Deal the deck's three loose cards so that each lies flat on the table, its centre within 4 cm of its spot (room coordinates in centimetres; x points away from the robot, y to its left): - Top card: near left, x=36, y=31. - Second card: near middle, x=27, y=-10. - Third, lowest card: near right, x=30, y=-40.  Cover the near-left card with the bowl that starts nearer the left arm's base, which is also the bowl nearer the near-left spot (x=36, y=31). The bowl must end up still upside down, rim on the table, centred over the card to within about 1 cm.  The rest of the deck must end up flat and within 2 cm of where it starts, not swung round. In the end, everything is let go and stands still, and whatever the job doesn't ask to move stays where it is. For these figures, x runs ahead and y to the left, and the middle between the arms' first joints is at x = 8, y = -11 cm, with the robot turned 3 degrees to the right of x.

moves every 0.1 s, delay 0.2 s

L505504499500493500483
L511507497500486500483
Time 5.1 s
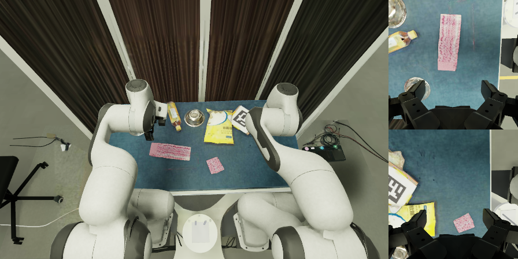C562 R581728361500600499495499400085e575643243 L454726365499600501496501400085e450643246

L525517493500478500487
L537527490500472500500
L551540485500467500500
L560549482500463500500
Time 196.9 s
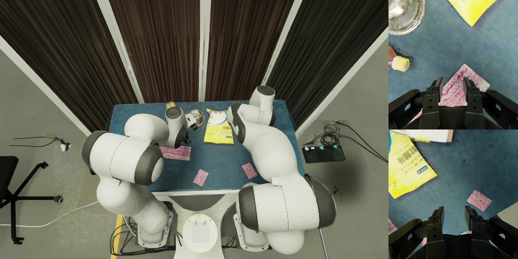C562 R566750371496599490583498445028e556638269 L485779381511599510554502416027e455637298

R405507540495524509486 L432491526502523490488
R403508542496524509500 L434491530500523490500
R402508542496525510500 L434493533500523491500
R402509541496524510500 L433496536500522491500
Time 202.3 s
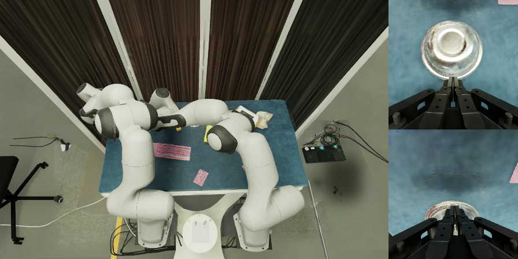C562 R432788413462593503493500400001e538685343 L393789416537593497493499400001e443667346

hold
L501501498
L501502498
L500502498
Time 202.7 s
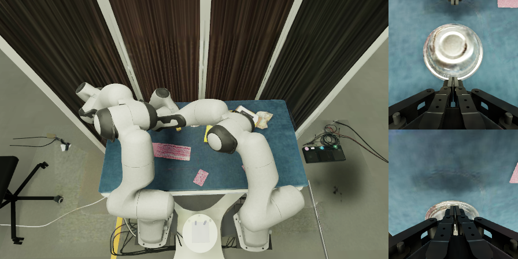C562 R432788413462593503493500400001e538685343 L394788416538592497493500400001e443667346

L500502498
L500502498
L500502498
L500502498
L500502498
R500500500 L498501499
R499499501 L496501500
R498499503 L493501502
R496499505 L490501503
R499507505 L488508504
R502514505 L487516505
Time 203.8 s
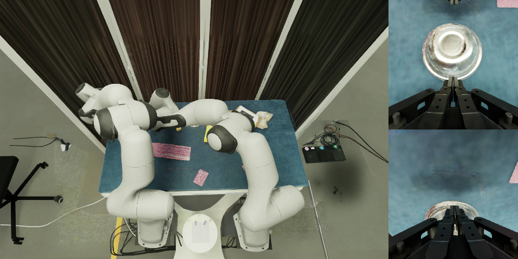C562 R432788413462593502493500400001e538685343 L393788415538592497493500400001e442667346

R502521504 L489522505
R501525504 L490527506
R498524504 L493528507
R495521506 L494526509
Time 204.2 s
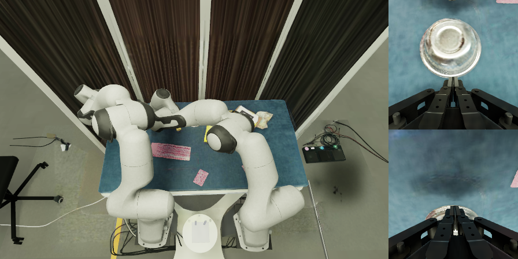C562 R433790413463593502493499400001e538686344 L392790415539592498493500400001e440668346

R493514507502499502499 L494520510
R492507508502499502499 L494514510501500503499
R489503510503499502499 L496509510502499503499
R486501510503499502499 L499506510502499503499
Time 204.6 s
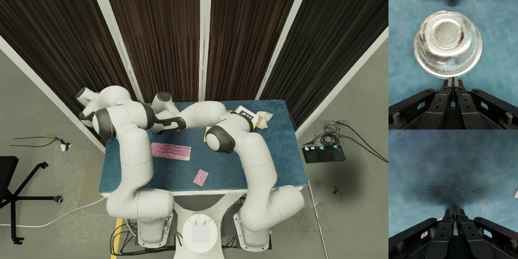C562 R434797411464593501492498400001e537688344 L392796414540592496493499400001e439671348

R484502510502499502499 L501506508502499503499
R483503510502499502499 L504505507501500503499
R483504510 L506505506501499503499
R484505510 L507504504501499503499
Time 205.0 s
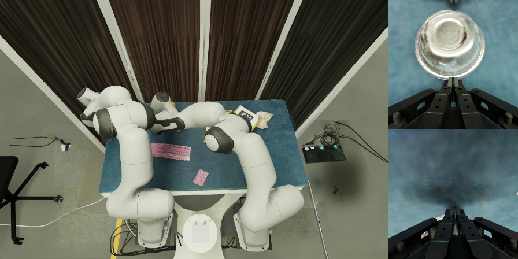C562 R432797412464593502493499400001e536690344 L393797415540592496493499400001e439671349

R488505509 L505504504501499503499
R491504509 L503503503501499503499
R493504508 L502503502501498503499
R494504507 L503503502
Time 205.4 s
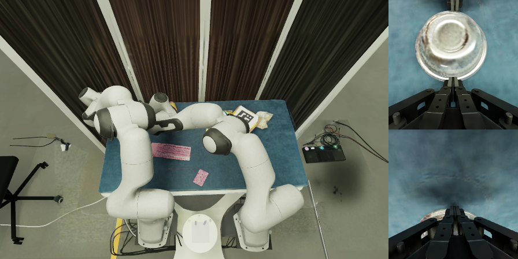C562 R429797412463593503493500400001e535691344 L394797416540592496492500400001e440671349

R494504506 L503503502
R494504506 L503503502
R494504506 L503503502
R494504506 L503503501
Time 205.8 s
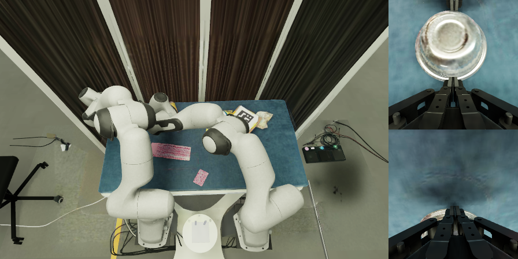C562 R429797413463593503493500400001e534692344 L394797416539592497492500400001e440671349

R494504506 L503503501
R494504505 L503503500
R494504505 L503503499
R494504504 L503503499
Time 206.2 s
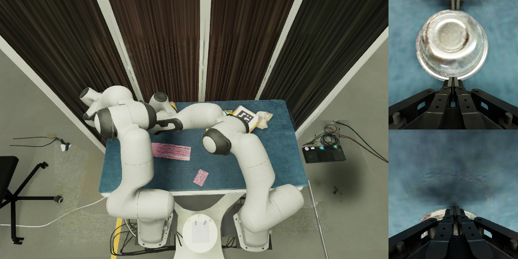C562 R429797413464593502493500400001e534692344 L394797416537593498493501400001e441671348

R495504504 L503503498
R495504503 L503503498
R495504503 L503503498
R495504503 L503503498
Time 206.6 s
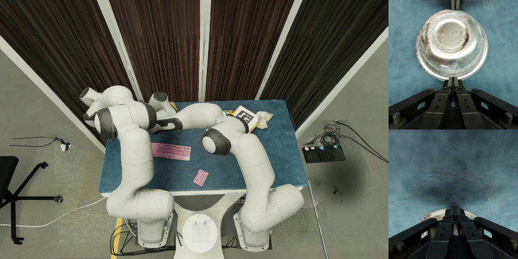C562 R429797413464593502493500400001e534692344 L394797417537593499493502400001e441671348

R495504503 L503503498
R495504503 L503503498
R495504503 L503503498
R495504503 L503503498
R495504503 L503503498
R495504503 L503503498
R495504503 L503503498
